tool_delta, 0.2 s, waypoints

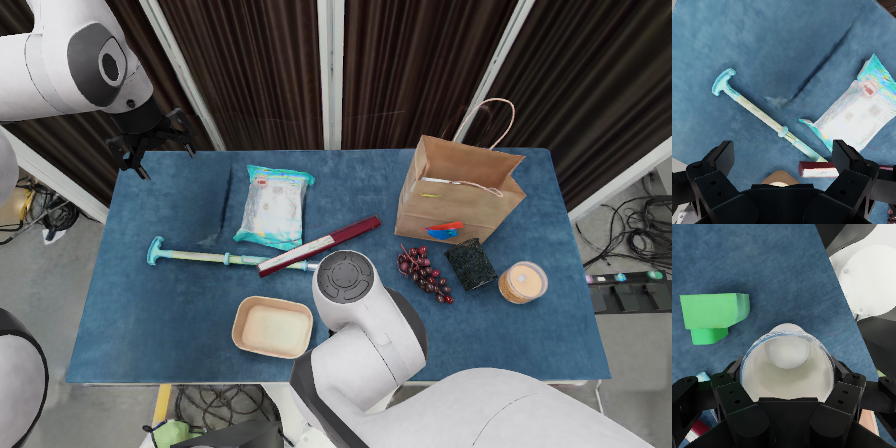R 16 759 125, 2 100 0, -45 1 -89, 67. L -328 614 403, 7 98 -19, 81 5 58, 85. Camera 872, 0 91 41, 100 1 0

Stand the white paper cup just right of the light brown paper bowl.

R492504523499498503501 L500500500500500500500
